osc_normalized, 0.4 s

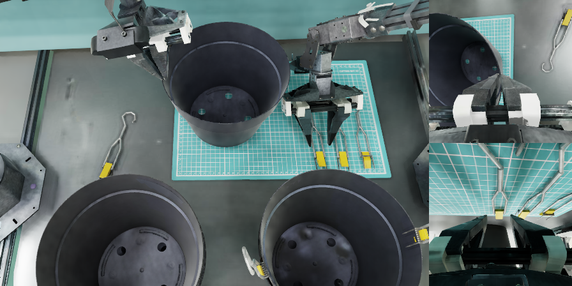R 99 -190 37, -64 -5 -77, 7 -100 0, 38. L 167 119 182, -27 -23 -93, -1 97 -24, 1. Camera -275 16 767, 45 1 -89, -1 -100 -2

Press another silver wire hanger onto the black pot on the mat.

[0.006, 0.007, -0.002, 0.001, 0.002, -0.001, -0.36, -0.003, 0.002, -0.003, 0.000, 0.000, 0.000, 1.00]
